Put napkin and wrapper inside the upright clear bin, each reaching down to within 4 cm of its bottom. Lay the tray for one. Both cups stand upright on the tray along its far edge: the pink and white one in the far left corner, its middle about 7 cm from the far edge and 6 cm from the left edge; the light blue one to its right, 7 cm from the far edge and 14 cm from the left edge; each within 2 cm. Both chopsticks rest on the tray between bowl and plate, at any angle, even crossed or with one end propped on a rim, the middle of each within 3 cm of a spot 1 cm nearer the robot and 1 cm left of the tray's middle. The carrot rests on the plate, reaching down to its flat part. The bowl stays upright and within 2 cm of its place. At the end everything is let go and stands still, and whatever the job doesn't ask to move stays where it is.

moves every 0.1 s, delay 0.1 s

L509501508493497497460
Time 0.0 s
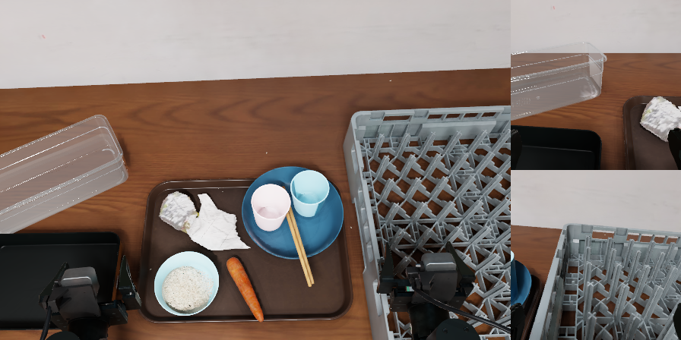C560 R561679318504511599599489497090 L430682313489515598599502511090

L518502515487493493460
L521498520483488490466
L514481523487481488484
L512474526490477487492
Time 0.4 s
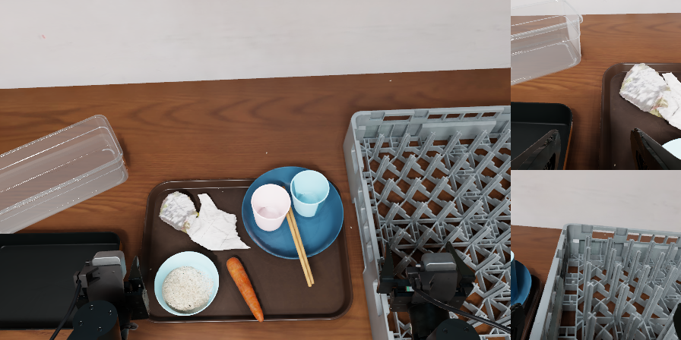C560 R561679318504511599599489497090 L440689317491538592600502509039

L514476527490477486500
L517478528491478485500
L520479529491480483500
L524478530492481483500
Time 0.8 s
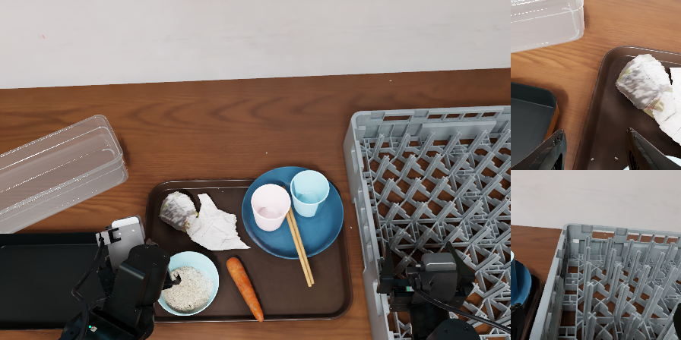C560 R561679318504511599599489497090 L445690323479560577596500526036

L528480531491482483500
L531483531490483482500
L534485531489484482500
L536486531489484482500
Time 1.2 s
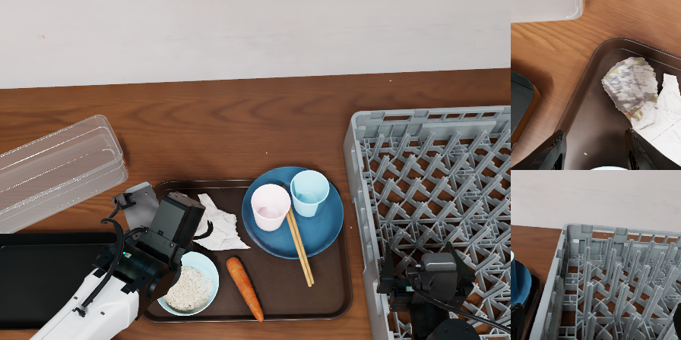C560 R561679318504511599599489497090 L452688331473576560590498543036

L536488531488485482500
L536490530487485482500
L537491530487485482500
L533493528486484483500
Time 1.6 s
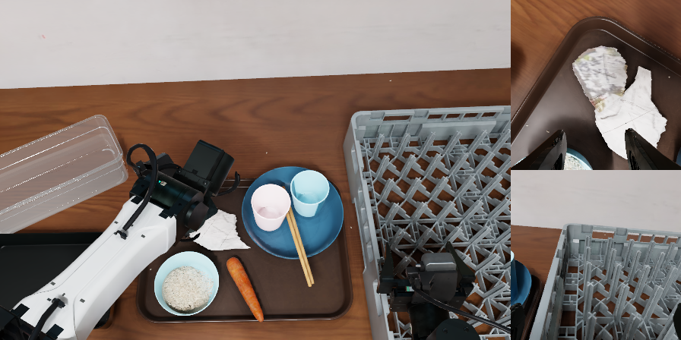C560 R561679318504511599599489497090 L463688339477589539583497556036

L529495527486484483500
L525500525486484484500
L523505524486485484500
L517512517487486485500
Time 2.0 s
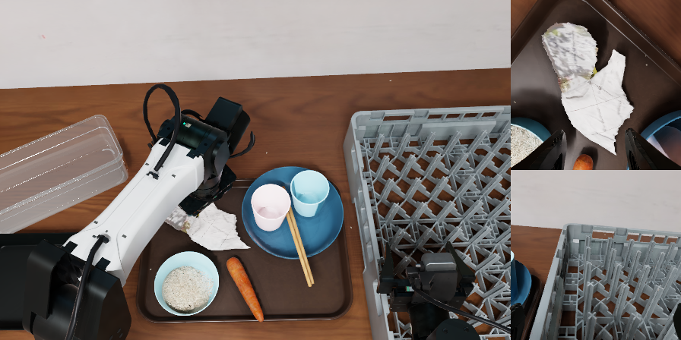C560 R561679318504511599599489497090 L471688346484597518574500567036

L511515512489487487500
L506514507490489489500
L504509507493491491500
L503506507496494493500
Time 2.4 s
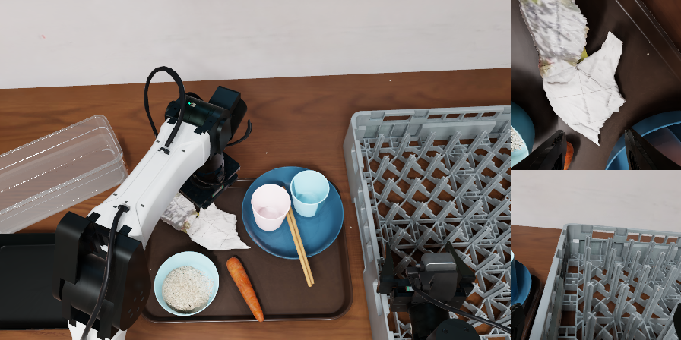C560 R561679318504511599599489497090 L474695347493600502566503575036

L502504507499495495500
L501504507500496497500
L499505507500496498500
L498508507500496498500
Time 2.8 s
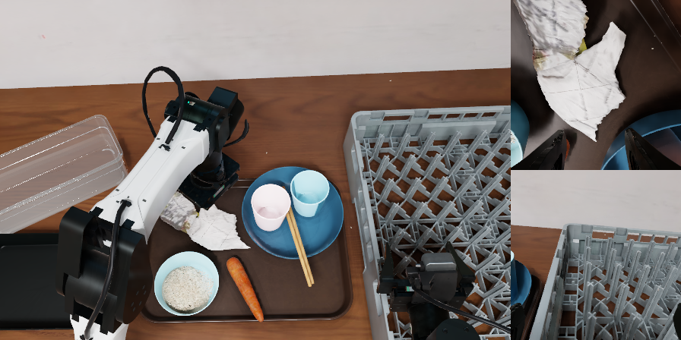C560 R561679318504511599599489497090 L475697347497600498565503576036

L498510507500497498500
L496509505499497499500
L495508502498497500500
L495507502499497500500
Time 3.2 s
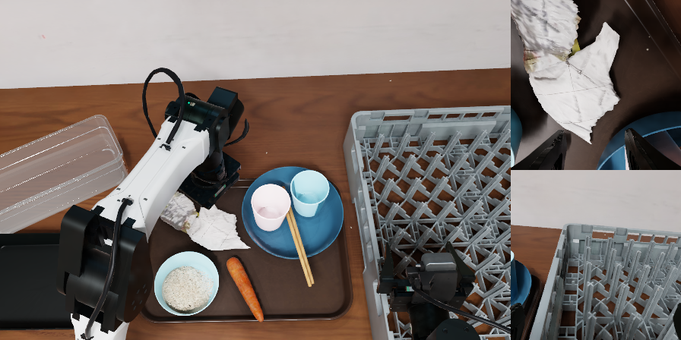C560 R561679318504511599599489497090 L476698348499600499564501577036

L495506503499497500500
L495505503499497500500
L495504503499497500500
L495504503499497500500
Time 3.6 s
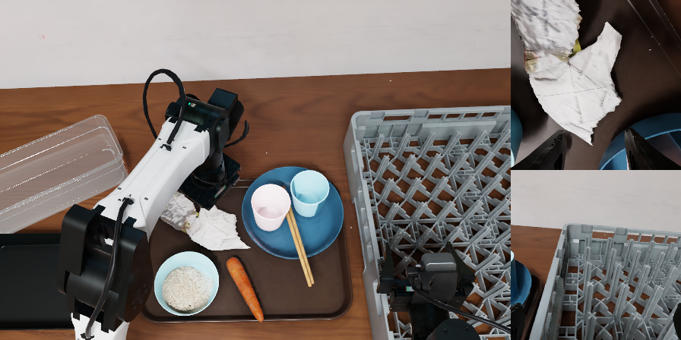C560 R561679318504511599599489497090 L476699348499600499564502577036

L495504503499497500500
L496504504499497500500
L496504504499497500500
L497502504
L498500504
L498499505
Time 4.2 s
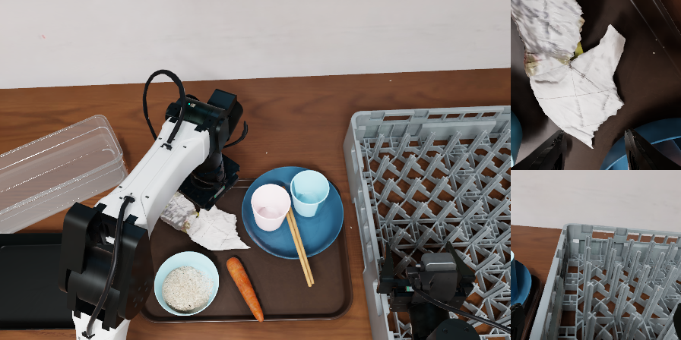C560 R561679318504511599599489497090 L475700348498600497563503577036

L498499504
L498499504
L498499504
L498499504
L498499504
L498499504
L499499504
L500499504
L500499503
L500499504
L500498503
L500498503
L500498503
L501510508506500504500
L502522513511500509500
L499530509509501512500
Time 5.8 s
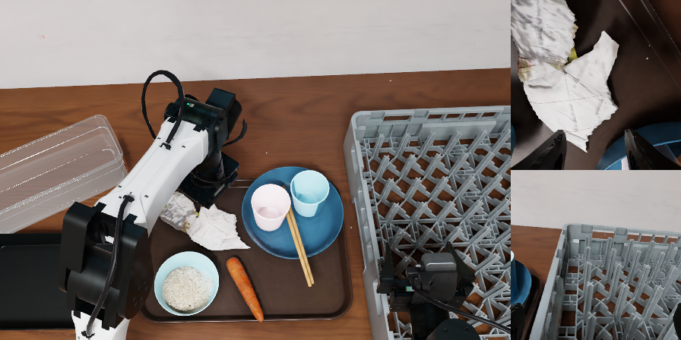C560 R561679318504511599599489497090 L475701351499600502562500578036

L497531502506501513500
L497530500504501510500
L495530499501501508500
L495529498500501506500
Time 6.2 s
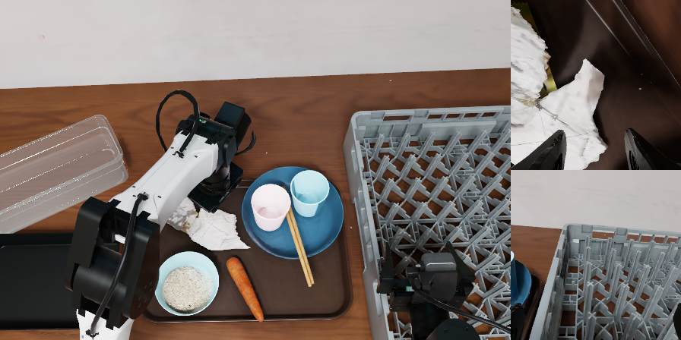C560 R561679318504511599599489497090 L475710354491599509562498578036

L496529498500501505500
L496526496499501504500
L496523496499502504500
L497516496499502504495
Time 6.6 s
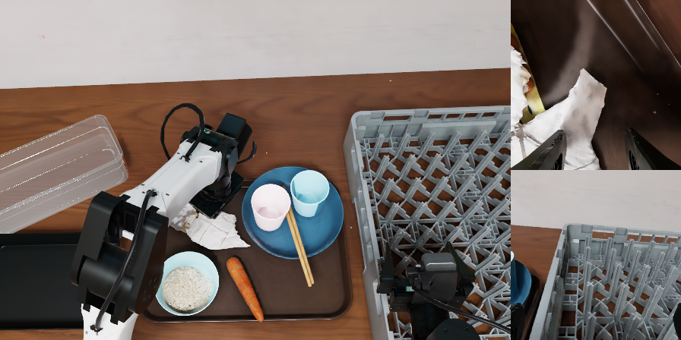C560 R561679318504511599599489497090 L474718354490599510562499579036

L497515495499502504495
L498514494498502504494
L498513494498502503494
L498513494498502503494
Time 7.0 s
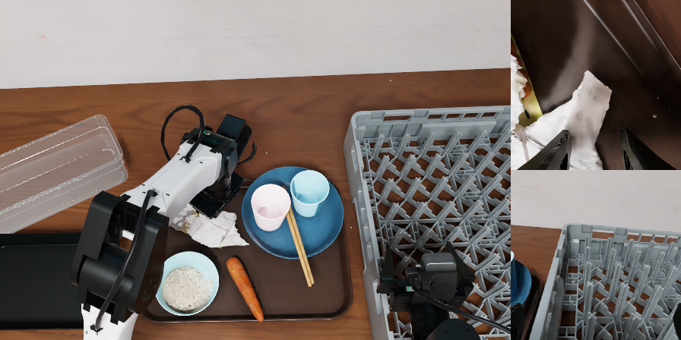C560 R561679318504511599599489497090 L474718355489599510562499579029

L498513494498502503494
L498513493498502503494
L499513493498502503494
L499512494498502503494
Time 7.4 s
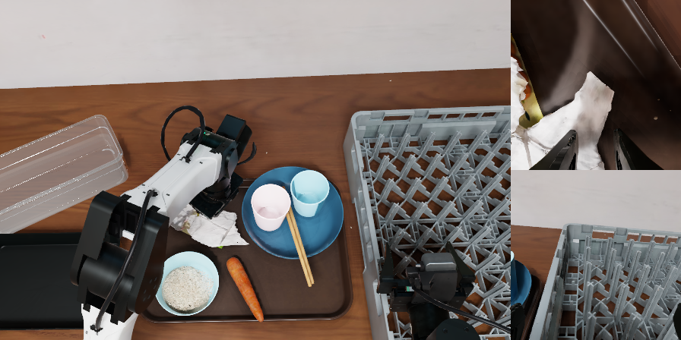C560 R561679318504511599599489497090 L474719355489599511562499579020

L499512494498502503494
L499512494498502503494
L500512494498502502494
L500512494498502502495
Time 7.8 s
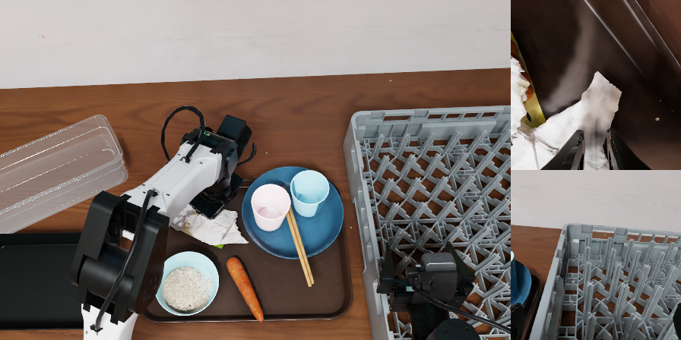C560 R561679318504511599599489497090 L474719355488599511562499579012

L500512494498502502495
L500512494498502502495
L499512493498502503495
L500495494497502502507
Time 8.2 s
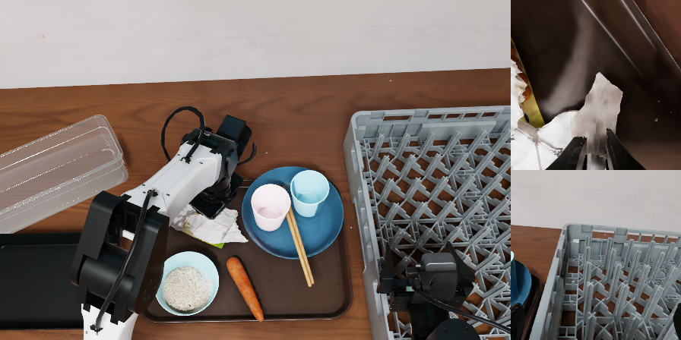C560 R561679318504511599599489497090 L474719355488599511562498578010

L501480496496501502500
L502462499497501501500
L506449508501500498500
L506434512510496494500
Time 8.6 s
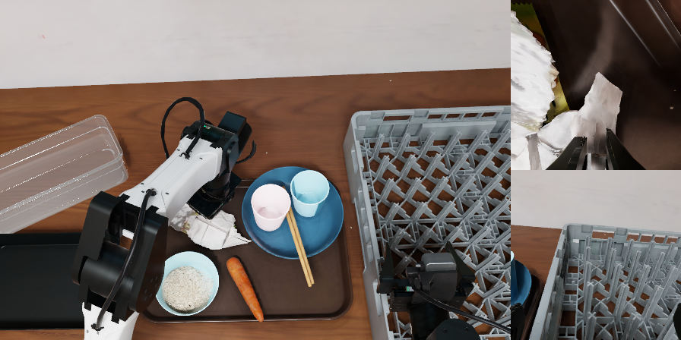C560 R561679318504511599599489497090 L473714352486599504562506578010

L502426511516493492500
L497415506520489491500
L497426506518491492500
L494424505518489492500
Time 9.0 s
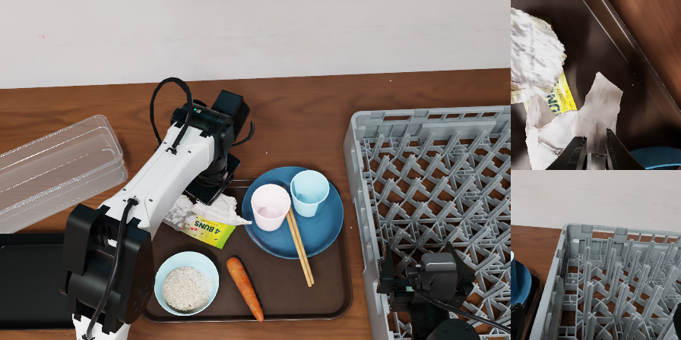C560 R561679318504511599599489497090 L474697354490599514558494581010

L484428506519488493500
L475422509522485492500
L464428512520485493500
L458443513515486496500
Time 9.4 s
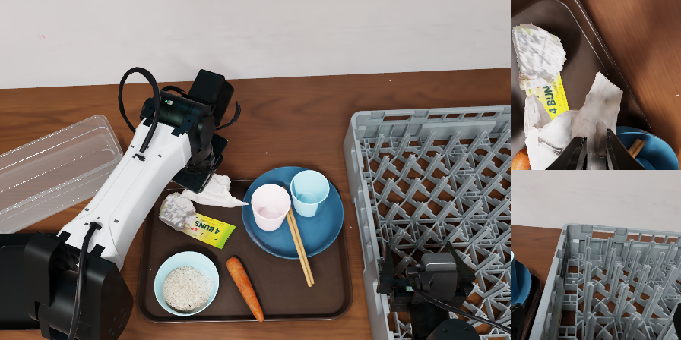C560 R561679318504511599599489497090 L470680355495596527547479586010

L457458515511488498500
L469468511508492499500
L468471511508494499500
L465473512508494499500
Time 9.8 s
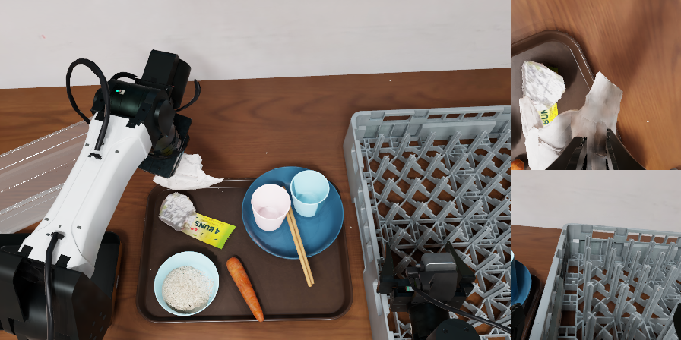C560 R561679318504511599599489497090 L457673359493594532535472589010

L458473514508493499500
L468473512508496499500
L470473513508497499500
L469476514508497499500
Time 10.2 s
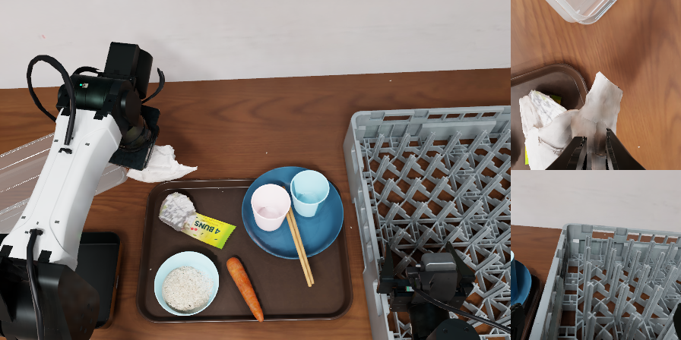C560 R561679318504511599599489497090 L445672362490594533527470592010

L462477517508496499500
L469481514507497499500
L470484515506497499500
L468486516505497499500
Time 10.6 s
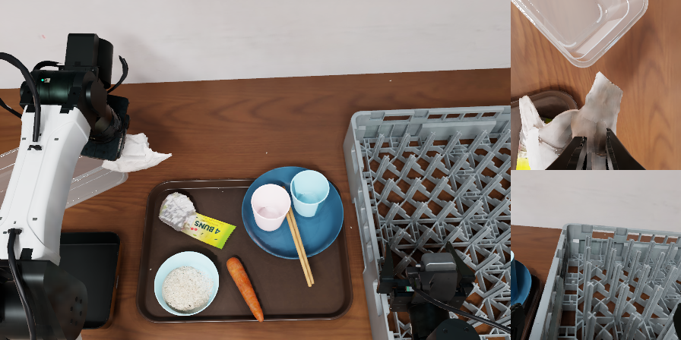C560 R561679318504511599599489497090 L433668365489592537519466592010

L462485518505496499500
L469486513505497500500
L470487512504498500500
L468486513505497500500
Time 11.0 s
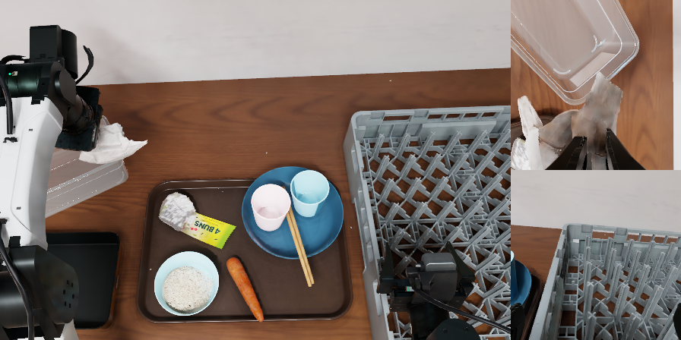C560 R561679318504511599599489497090 L421668370487592538512463592010

L461486515505496500500
L469488510504497500500
L474493510502499501500
L479497509
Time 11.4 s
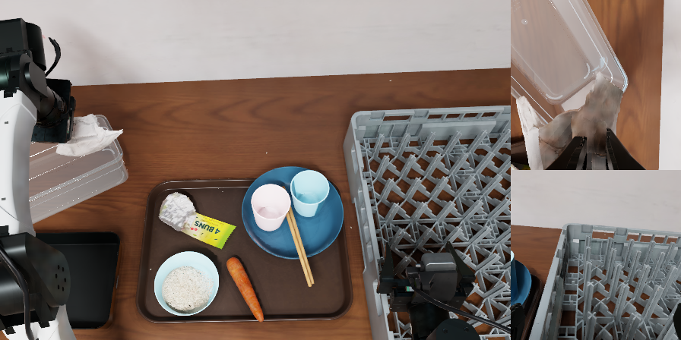C560 R561679318504511599599489497090 L410667374485591539506461592010

L478499509501501501500
L479499507
L483496506502501501500
L491492504502502502500
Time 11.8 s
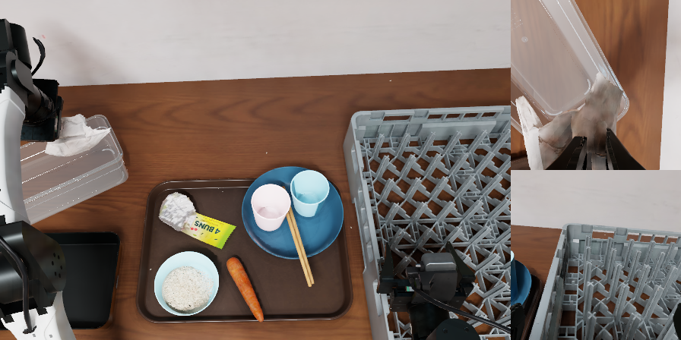C560 R561679318504511599599489497090 L403671376485591538504463593010

L493491504502502502500
L493492504502502502500
L492494503
L491496502
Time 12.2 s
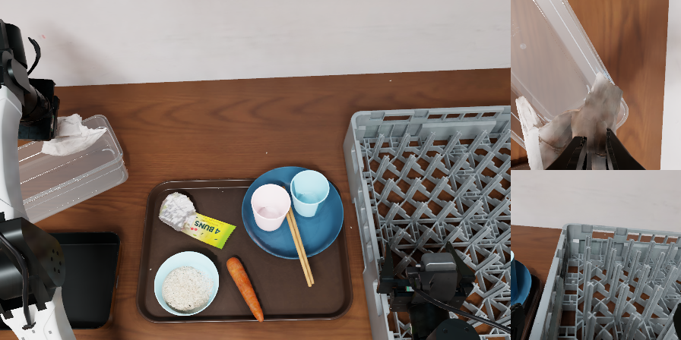C560 R561679318504511599599489497090 L401672377485591537505463593010

L491495503
L491497503501501502500
L493498503
L495495503
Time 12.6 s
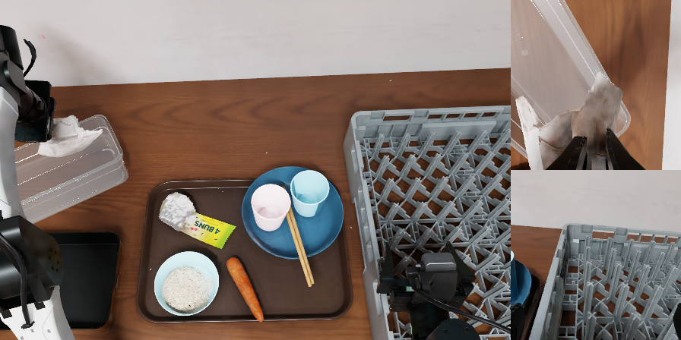C560 R561679318504511599599489497090 L399673377484592537504464593010

L496490502502502502500
L496487501503502502500
L496487501503501502500
L497488501503501501500
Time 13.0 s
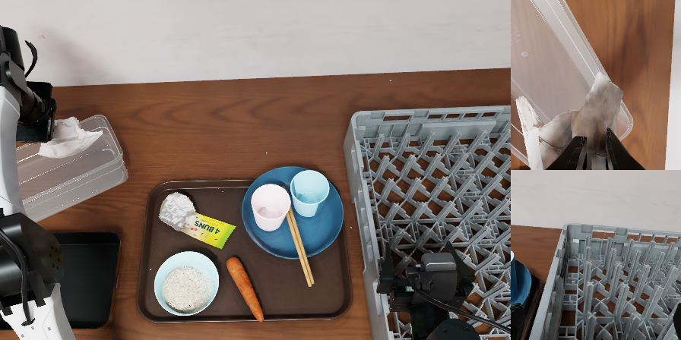C560 R561679318504511599599489497090 L398675377484592536505464593010

L497488501503501501500
L497488501503501501500
L497488501503501501500
L498488501503501501500
L498489501503501502500
L499491500
L499491500
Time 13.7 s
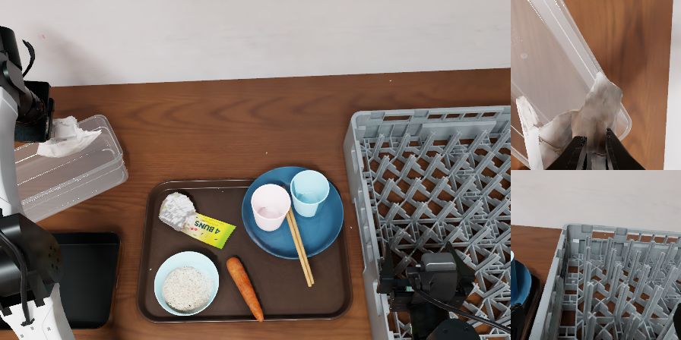C560 R561679318504511599599489497090 L398674378484592537505463593010

L499492499
L499492499
L500492499
L499491499
L499491499
L499491499
L499492499
L499492499
L499492499
L500492499
L498505497497501500500
L495518495493501499500
L494532493490500499500
L493542494488500498500
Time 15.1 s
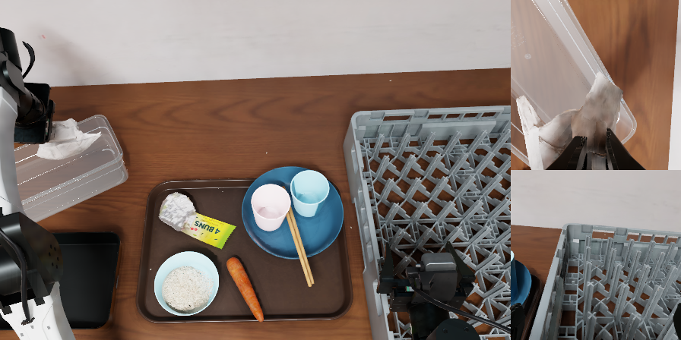C560 R561679318504511599599489497090 L397676377485593534505466594010

L496533494490501499500
L498536494489501498500
L499536495490501498500
L499539496490501498500
